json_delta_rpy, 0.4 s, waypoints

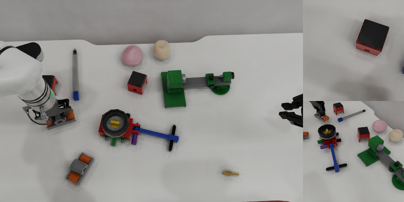R 359 -273 191, 30 59 -75, 89 -45 0, 17. L 431 268 64, 17 5 -99, 30 -96 1, 28. Camera 95 37 796, 45 -2 -90, -5 -100 0

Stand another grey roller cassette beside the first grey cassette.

{"right": {"position": {"x": 0.2, "y": -0.1, "z": 0.1}, "rotation": {"roll": -0.1, "pitch": 0.0, "yaw": -0.1}, "grip": 0.26}, "left": {"position": {"x": -50.3, "y": -35.2, "z": 51.4}, "rotation": {"roll": 0.1, "pitch": 0.4, "yaw": 14.2}, "grip": 0.00}}
